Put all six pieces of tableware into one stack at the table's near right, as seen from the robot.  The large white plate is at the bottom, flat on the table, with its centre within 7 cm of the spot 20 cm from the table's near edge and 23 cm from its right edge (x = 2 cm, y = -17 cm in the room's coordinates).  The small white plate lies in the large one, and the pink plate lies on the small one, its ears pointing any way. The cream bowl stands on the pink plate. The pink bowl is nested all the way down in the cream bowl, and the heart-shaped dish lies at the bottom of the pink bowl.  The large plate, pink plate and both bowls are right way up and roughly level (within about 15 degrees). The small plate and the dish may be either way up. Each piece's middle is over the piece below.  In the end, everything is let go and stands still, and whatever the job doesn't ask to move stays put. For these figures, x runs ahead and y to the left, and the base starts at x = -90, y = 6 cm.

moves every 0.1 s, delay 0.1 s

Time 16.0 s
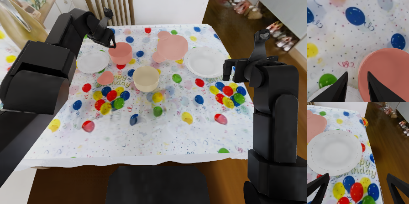C560 R576588338512557581599486495099e584605235 L453607391528589537585495448033e424566297

L502501499
L501502499
L502501499
L501501499
L502502499
L502501499
L502502499
L502501499
L501501499
L502501500
L502501499
L502501499
L502501499
L502501500
L502501500
L501502499
L502501499
L501501499
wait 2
L502501499500500500466
L502501499500500500466
L502501500500501500481
hold
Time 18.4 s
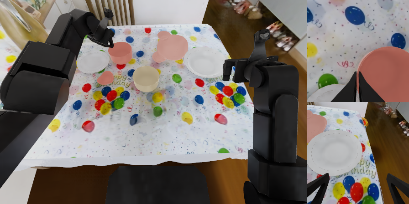C560 R576588338512557581599486495099e584605235 L453607391528589537585495447003e424566296

hold
hold
L501489500
L501479499
L504463500
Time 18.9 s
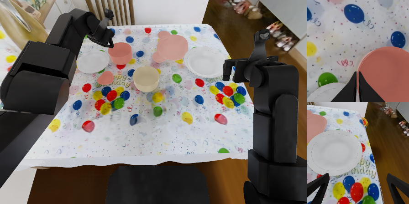C560 R576588338512557581599486495099e584605235 L453607389526591533584495447003e424566296

L506452500504500498497
L512448493505500498497
L516452485505500498497
L530466469505501498497
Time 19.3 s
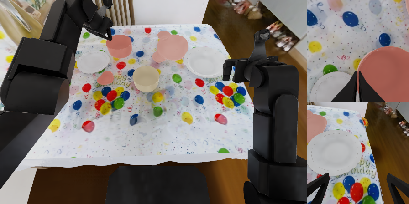C560 R576588338512557581599486495099e584605235 L456591385525591533585496447003e424568294

L540478457504501498497e495525478
L547485451505502497497e480514478
L538487449506503503497
L528487452506503503497
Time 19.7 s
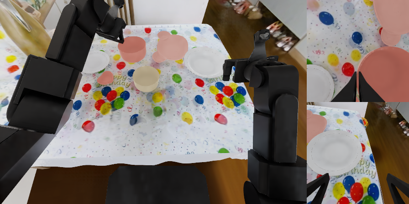C560 R577588338512557581599486495099e584605235 L473587367528590535586493449003e421574289

L532490453504503501497e480494492
L528497462503503500497e485494496
L518502471503503501497
L506509484
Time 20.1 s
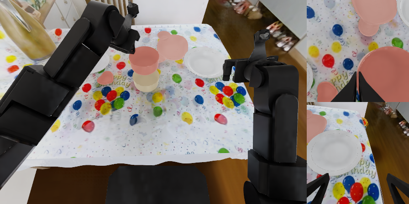C560 R576588338512557581599486495099e584605235 L484586353528589537585495448003e416574286

L500514493e487494496
L498509497e487491500
L490502499501500503497
L493491505
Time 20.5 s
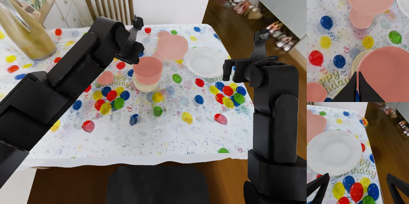C560 R576588338512557581599486495099e584605235 L486593349528589535584494446003e414574285

L494492504
L494492503
L494492503
L494492503
L494492503
L494492503
L495492503
L497493503
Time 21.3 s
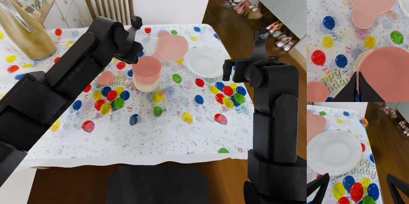C560 R576588338512557581599486495099e584605235 L485593349528589535584495447003e414574285

L499494503
L499496502
L499498501
hold
